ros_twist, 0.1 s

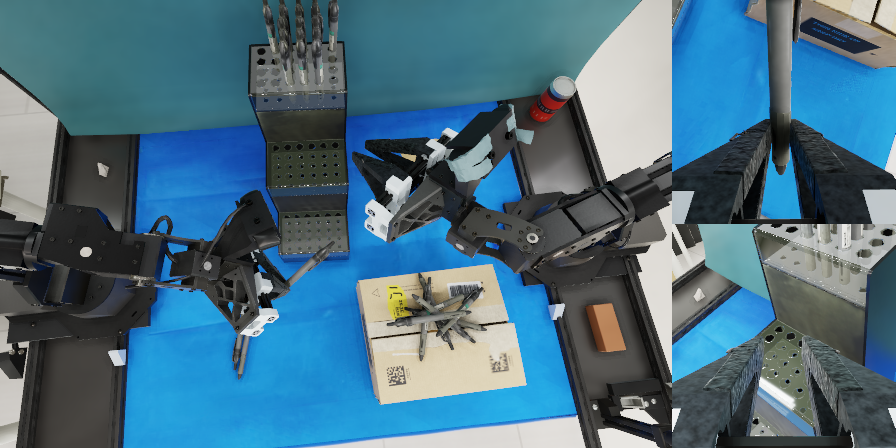R 64 -44 370, 72 66 -21, 64 -75 -17, 21. L -68 91 223, -11 -59 -80, -88 -32 35, 8. Camera -146 18 779, 29 -3 -96, -11 -99 0

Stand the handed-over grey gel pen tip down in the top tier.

right_twist: {linear: {x: -0.082, y: -0.003, z: 0.012}, angular: {x: 0.20, y: -0.03, z: 0.01}}
right_gripper: {position: 0.023}
left_twist: {linear: {x: 0.069, y: -0.004, z: 0.128}, angular: {x: -0.46, y: -0.40, z: -0.32}}
left_gripper: {position: 0.000}
